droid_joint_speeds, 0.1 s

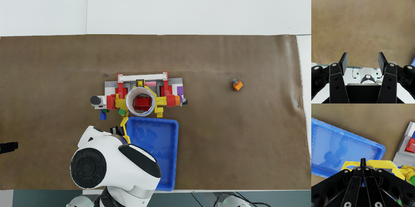R joints 27 21 31 -86 -12 106 -45, 389 129 208, 1 2 -100, 96 28 2, 0. L joints -38 -37 31 -125 19 92 -14, 388 484 308, 0 1 -100, 9 -100 -1, 58. Camera 459 2 858, 12 0 -99, -1 -100 0

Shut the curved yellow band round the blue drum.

[-0.09, -0.15, 0.01, -0.20, -0.13, 0.00, -0.75, 1.00, 0.00, 0.00, 0.00, 0.00, 0.00, 0.00, 0.00, 0.33]
